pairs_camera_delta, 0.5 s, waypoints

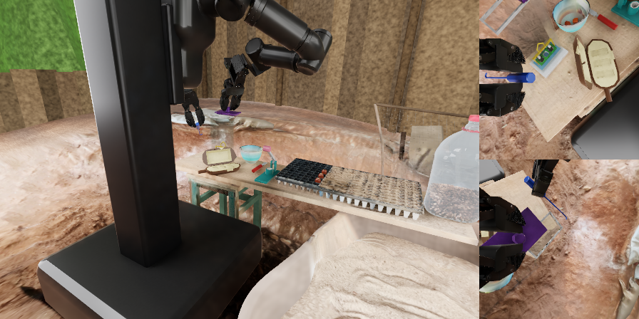R -56 -251 1239, -23 52 82, 94 -12 33, 18. L -214 -178 1278, 21 85 49, -94 31 -13, 17. Camera 447, 0 -95 -32

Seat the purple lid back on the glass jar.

R: position x=-13 y=-4 z=+6 rotation rx=+0.0 ry=-0.1 rz=+0.0 grip=-18 | L: position x=-11 y=+68 z=+4 rotation rx=+10.5 ry=+5.3 rz=+8.1 grip=-17
